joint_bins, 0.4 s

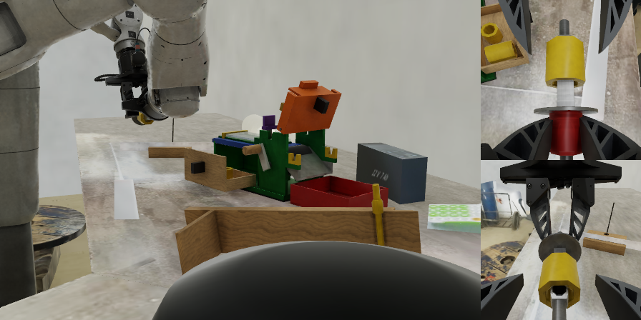R joints 24 -55 -44 -120 89 -18 13, 298 130 166, -3 96 -28, 100 3 -1, 64. L joints -89 -45 101 -121 -72 -1 -55, 296 213 163, 2 -51 -86, -100 -3 0, 26. Camera 49 -1060 294, 37 91 -19, 93 -37 0

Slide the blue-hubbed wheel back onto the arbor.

132 134 126 126 128 129 132 185 128 128 128 128 128 128 128 34
